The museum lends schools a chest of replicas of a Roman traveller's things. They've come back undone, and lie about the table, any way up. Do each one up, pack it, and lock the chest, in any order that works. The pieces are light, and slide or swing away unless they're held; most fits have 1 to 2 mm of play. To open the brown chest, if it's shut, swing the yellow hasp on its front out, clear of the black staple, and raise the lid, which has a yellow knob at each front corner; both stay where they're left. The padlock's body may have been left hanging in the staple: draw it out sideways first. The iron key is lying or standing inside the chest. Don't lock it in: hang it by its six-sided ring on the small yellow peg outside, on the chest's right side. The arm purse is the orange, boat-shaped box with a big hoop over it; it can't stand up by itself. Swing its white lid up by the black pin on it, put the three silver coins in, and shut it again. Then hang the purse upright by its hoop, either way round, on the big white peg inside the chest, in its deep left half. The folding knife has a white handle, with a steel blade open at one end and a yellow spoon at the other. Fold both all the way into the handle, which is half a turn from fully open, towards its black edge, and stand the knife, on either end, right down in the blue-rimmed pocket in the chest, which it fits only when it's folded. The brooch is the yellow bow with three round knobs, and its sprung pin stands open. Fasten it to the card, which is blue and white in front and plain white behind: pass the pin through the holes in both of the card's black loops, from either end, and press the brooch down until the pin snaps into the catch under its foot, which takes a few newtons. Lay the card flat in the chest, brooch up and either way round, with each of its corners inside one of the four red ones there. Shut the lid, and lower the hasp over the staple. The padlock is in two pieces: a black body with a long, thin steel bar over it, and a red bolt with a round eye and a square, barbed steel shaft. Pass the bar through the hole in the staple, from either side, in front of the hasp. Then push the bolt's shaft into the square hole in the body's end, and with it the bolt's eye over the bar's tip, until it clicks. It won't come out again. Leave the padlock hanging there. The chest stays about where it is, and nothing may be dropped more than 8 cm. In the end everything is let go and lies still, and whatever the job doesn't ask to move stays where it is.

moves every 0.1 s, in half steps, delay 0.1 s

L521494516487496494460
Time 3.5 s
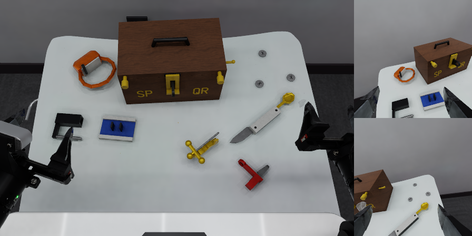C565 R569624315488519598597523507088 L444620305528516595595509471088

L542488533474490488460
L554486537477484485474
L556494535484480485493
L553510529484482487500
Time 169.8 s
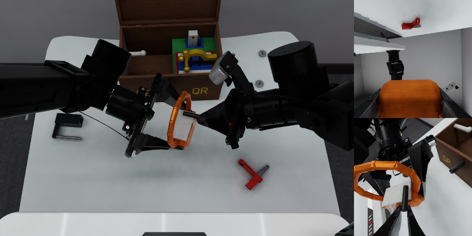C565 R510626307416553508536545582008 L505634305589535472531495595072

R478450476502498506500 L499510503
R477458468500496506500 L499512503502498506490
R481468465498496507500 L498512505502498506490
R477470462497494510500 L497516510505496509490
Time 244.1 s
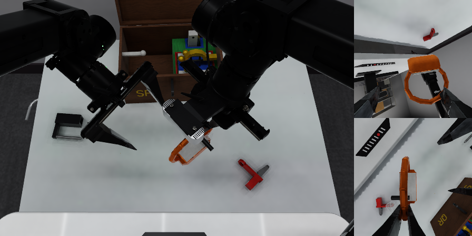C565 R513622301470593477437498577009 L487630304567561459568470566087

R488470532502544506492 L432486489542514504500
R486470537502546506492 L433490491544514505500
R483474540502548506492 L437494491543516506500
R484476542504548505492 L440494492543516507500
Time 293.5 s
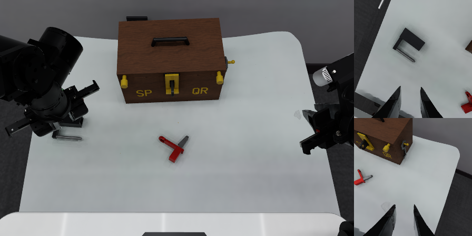C565 R558621310467572561588499547023 L443644314484598510581507559025

R494494502 L488524492491462527500
R494494502 L488524490494462530500
R497494503 L488522490495462532500
R499494503 L488522492497464533500
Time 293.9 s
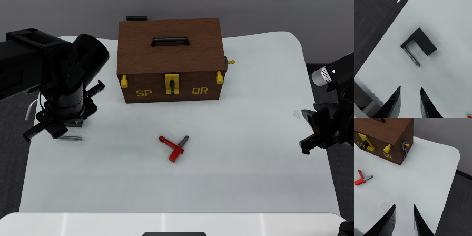C565 R558621310467572561588499548023 L443649314468595501563520575025

R499494503 L486520492500466534500
R497494503 L486518492505468537500
R496494501 L488518492506468538500
R497492503 L489518493510472539500
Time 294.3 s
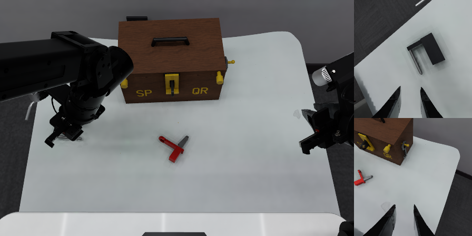C565 R558621310467572561588499548023 L444654315451587496542528586025

R497494503 L489518493513474540500
R497494503 L490514495515476541500
R497492503 L490514495517478541500
R496492501 L492512496519482540500
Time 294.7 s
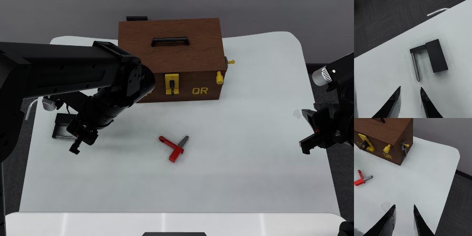C565 R558621310467572561588499548023 L444659315435576495523526594025

R496492501 L492512496521484539500
R499494503 L495510498523488538500
R499494503 L493508498521492533500
R499494503 L493502498517496528500
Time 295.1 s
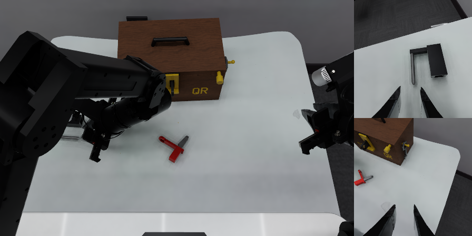C565 R558621310467572561588499548023 L446664316422562499510514598025

R496494501 L493500498515498524500
R496494501 L495498498513500523500
R499494503 L495498498512500521500
R499494503 L495498498512502521500
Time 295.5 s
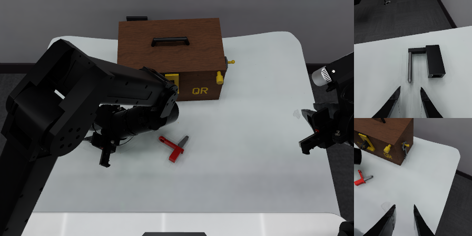C565 R558621310467572561588499548023 L447666316416554504507504600025

R496494501 L494496496509502518500
R496494501 L492490495503502514500
R497494503 L490486495497502510500
R499494503 L490486495495504508500
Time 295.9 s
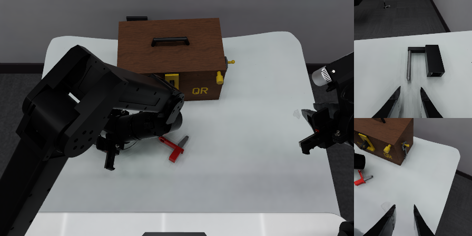C565 R558621310467572561588499548023 L447667316414551506506499600025

R499494503 L490486495495504508500
R499494503 L490488495496502508500
R496494501 L490488495496502508500
R496494501 L490486495495504508500
R497494503 L490486495495504508500
R499494503 L490488495495504508500
R499494503 L490488495495502508500
R496494501 L490486495496502508500
R496494501 L490488495495504508500
R497494503 L489488493495504508500
R499494503 L490486495496502508500
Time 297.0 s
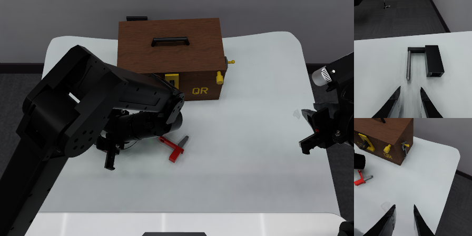C565 R558621310467572561588499548023 L447667316414550506506499600025

R499494503 L490486495496502508500
R496492501 L490486495496504508500
R496494501 L475494496496504508500
R499494503 L463502497496502506500
R499494503 L463502499
R496494501 L468500501
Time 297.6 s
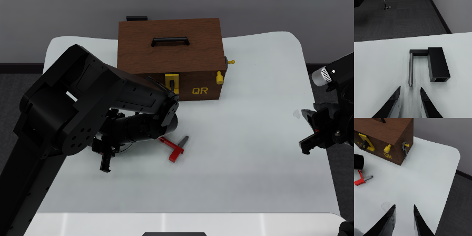C565 R558621310467572561588499548023 L443669316414550505505499600025

R496494501 L475498501500504504500
R499494503 L477496500498504505500
R499494503 L481492501498504505500
R496494501 L483492500498504505500
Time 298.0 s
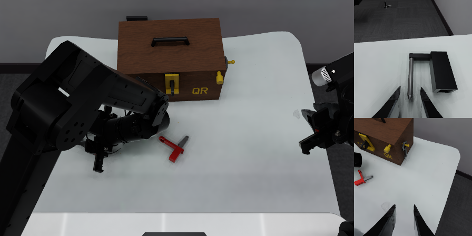C565 R558621310467572561588499548023 L440671316414551505505499600025

R496494501 L481494501496504508500
R499494503 L478494499496504508500
R499494503 L480494499496504506500
R499494503 L486496497496504506500
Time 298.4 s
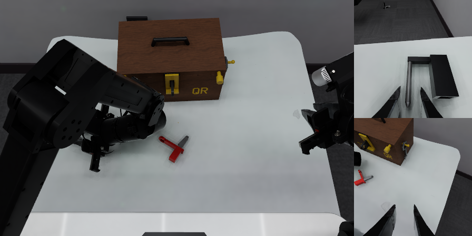C565 R558621310467572561588499548023 L437671316413549506506499600025

R496494501 L490494497
R496494501 L492494496
R499494503 L494494496
R499494503 L494494496
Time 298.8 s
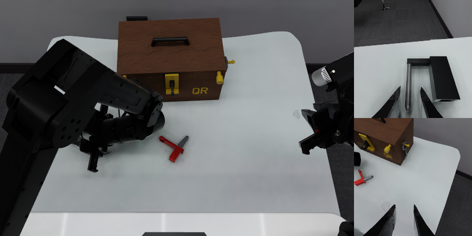C565 R558621310467572561588499548023 L437671316413549507507499600025

R499494503 L494494496
R497494503 L492494496
R496494501 L492494496
R499492503 L494494496
R499494503 L494494496
R496494501 L494494496
R496494501 L494494496
R496494501 L492494496
R499494503 L494494496
R499494503 L495496498
R499494503 L497496497
R496494501 L494492496
R496494501 L490488495495502504500
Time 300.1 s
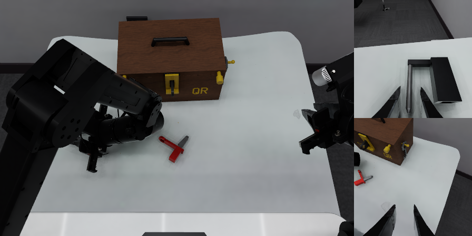C565 R558621310467572561588499548023 L437671316413549506507499600025

R499494503 L492488496
R499494503 L495490498
R496494501 L495492498497502503475
R496494501 L497492497497502503475
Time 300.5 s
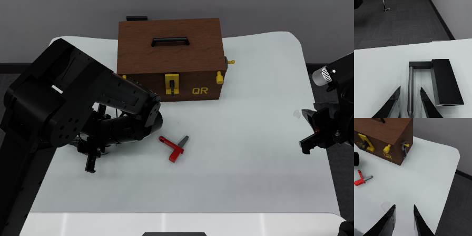C565 R558621310467572561588499548023 L436671316413549506507500600012

R499494503 L497492499497502503489
R499494503 L497492499497502503494
R496494501 L497492499497502503494
R496494501 L497492497497502503494
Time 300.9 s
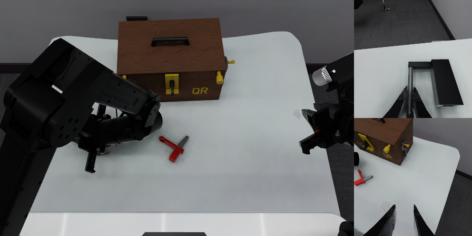C565 R558621310467572561588499548023 L436671316413549506507500600007

R499494503 L497470499
R499494503 L500450500499500503494
R499494503 L500436500
R499494503 L501436497499502503494
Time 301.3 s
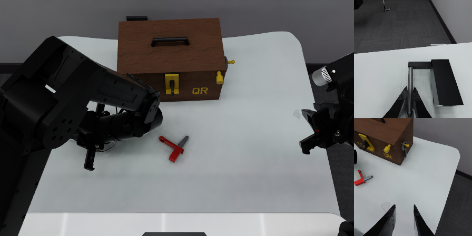C565 R558621310467572561588499548023 L436665316413549506507500600007

R496494501 L500458496
R496494501 L499478496
R497494503 L496492495
R499494503 L497492497
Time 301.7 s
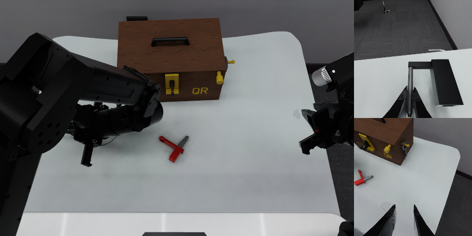C565 R558621310467572561588499548023 L437660316413549506507500600007

R499494503 L497492497
R499494503 L497492497
R497494503 L497492497
R496492501 L497492497
R499492503 L497492497
R499494503 L497494499
R499494503 L498494501
R496492501 L501496502
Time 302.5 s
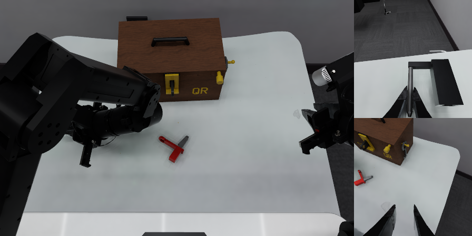C565 R558621310467572561588499548023 L436660316413549506507501600007

R496494501
R496494501
R499494503
R499494503
R493484492488506502519 L505496502498516494494
R485474482474512503519 L511494502494532489494
R471478485463518505510 L525492506493542486494
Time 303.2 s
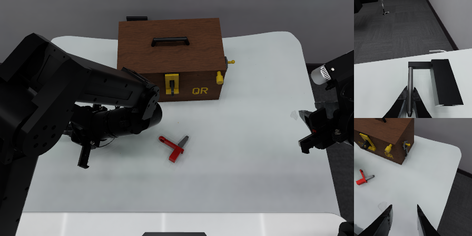C565 R556618309468576557589503546041 L437658315415551512515502599007

R460490489461522504500 L534492506493544486494
R448498498461524504500 L541490506493546488494
R442498504461524504500 L543486506495546491494
R436502506461524504500 L547484506497546492494
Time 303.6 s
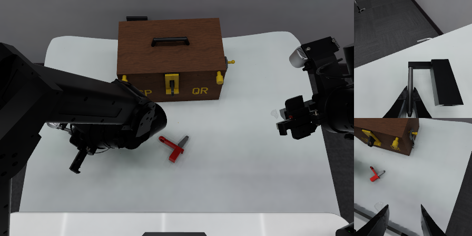C565 R546618309472588539593515535041 L443656314426560531542505591007

R433502508461524504500 L549482505498546494494
R433504508462524501500 L553480506499546496494
R430504507462524501500 L553478506501548497494
R429504505460524502500 L555476505504548499494
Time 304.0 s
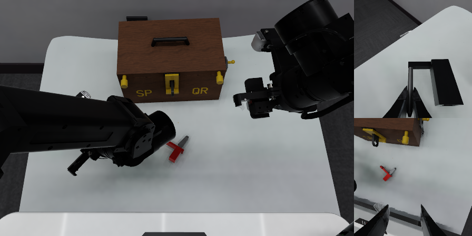C565 R532619311476595520596521518041 L452653313440563548566506575007

R427504506459522504500 L557474504506546500494
R429506503459522504500 L560474506507546502494
R430508500459522504500 L560472506510546503494
R433512497458520503500 L560472506510546505494
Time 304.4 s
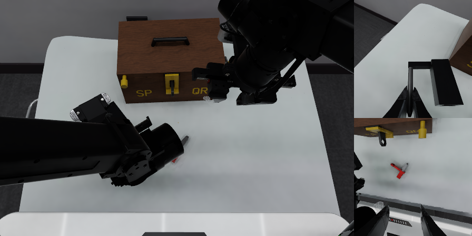C565 R518621314475597499597525500041 L462649312456563564585506553007

R437514496458520503500 L562470505513544506494
R446524488458520503500 L563468504515544505494
R454530485458520503500 L563466502517542506494
R474518486473514502500 L565466504519542506494
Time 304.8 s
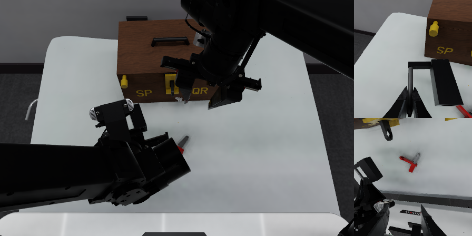C565 R507627314473594478596523483041 L472644311474558577596508527007

R490502491488508502500 L565466504522542507494
R498490494 L563464504524538506494
R500490494 L557464504523534504494
R500490496 L543470506518524502494
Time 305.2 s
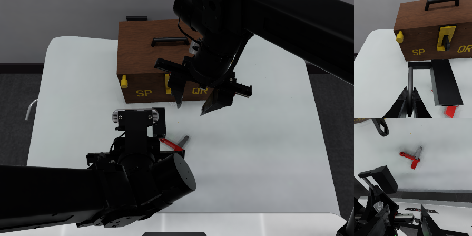C565 R505629313473593474595522479041 L482640310492549587599513502007

R500490496 L536474506518520502494
R499490496 L534476505518518502494
R499488496 L531476503517516500494
R499488496 L529476504516514498494
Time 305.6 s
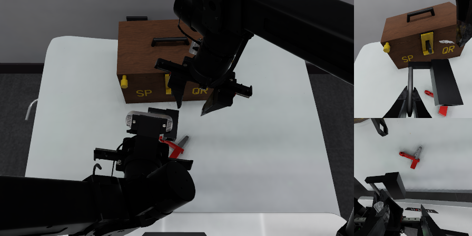C565 R505629313473593474595522479041 L487638309501543590598518490007

R499490496 L523480504514510497494
R499490496 L523480504516512498494
R499488496 L523482504519516499494
R499488496 L527480503520520501494
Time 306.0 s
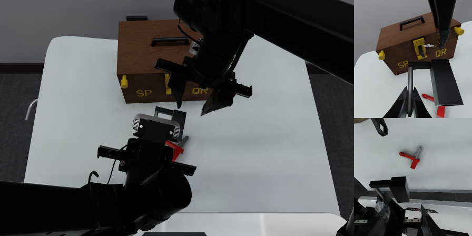C565 R505629313473593474595522479041 L489637309508536593596523483007

R499488496 L525478504516514496494
R499488496 L521482505510508492494
R499488496 L517488505505504492494
R501492497 L512490504504504492494
